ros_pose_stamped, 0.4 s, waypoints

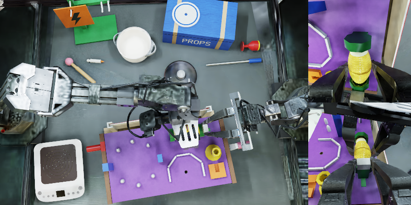R -73 -126 178, -14 93 -34, 99 14 -1, 22. L -78 -77 146, -20 -9 -98, 97 13 -21, 38. Camera -163 12 949, 21 1 -98, -2 -100 -1
right_pose: {position: {x: -0.0729, y: -0.1260, z: 0.1785}, orientation: {x: -0.538, y: -0.618, z: -0.372, w: 0.436}}
right_gripper: {position: 0.0220}
left_pose: {position: {x: -0.0784, y: -0.0767, z: 0.1458}, orientation: {x: -0.650, y: -0.751, z: 0.099, w: 0.049}}
left_gripper: {position: 0.0376}

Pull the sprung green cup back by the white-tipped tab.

right_pose: {position: {x: -0.0731, y: -0.1247, z: 0.1785}, orientation: {x: -0.538, y: -0.618, z: -0.373, w: 0.436}}
right_gripper: {position: 0.0174}
left_pose: {position: {x: -0.0816, y: -0.0728, z: 0.1483}, orientation: {x: -0.653, y: -0.750, z: 0.096, w: 0.051}}
left_gripper: {position: 0.0514}
